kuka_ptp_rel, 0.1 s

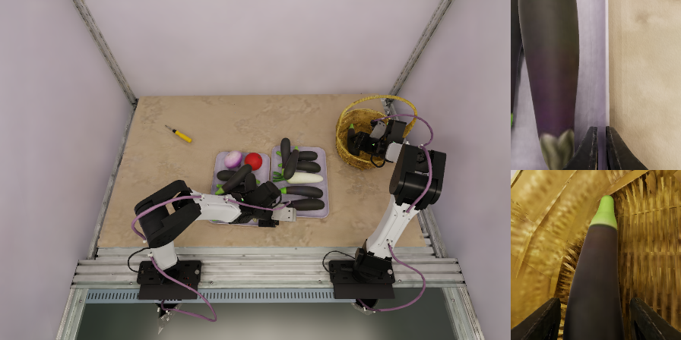R joints -18 116 67 0 -32 10, 488 -366 48, 69 34 -64, -5 -86 -51, 50. L joints -59 103 47 3 9 37, 193 -59 20, 18 -59 -79, -96 6 -27, 9. Camera -158 18 954, 49 1 -87, 0 -100 -1

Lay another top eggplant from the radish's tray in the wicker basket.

R: PTP_REL {A1 -0.38, A2 -1.76, A3 0.65, A4 -2.56, A5 0.32, A6 0.38}
R: GRIP(50.1)
L: GRIP(3.5)
